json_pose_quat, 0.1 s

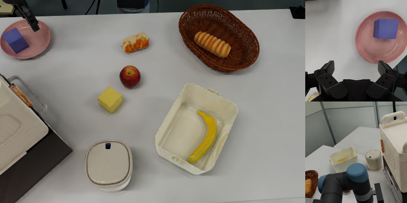R 452 -308 182, 0 1 -100, -74 -68 0, 85. Camera 1063 111 862, -43 1 -90, -2 100 2
{"arm": {"position": [0.452, -0.308, 0.182], "rotation": [0.003, -0.916, 0.402, 0.004], "gripper": 0.085}}

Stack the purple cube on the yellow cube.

{"arm": {"position": [0.442, -0.406, 0.117], "rotation": [0.000, -0.911, 0.412, 0.002]}}
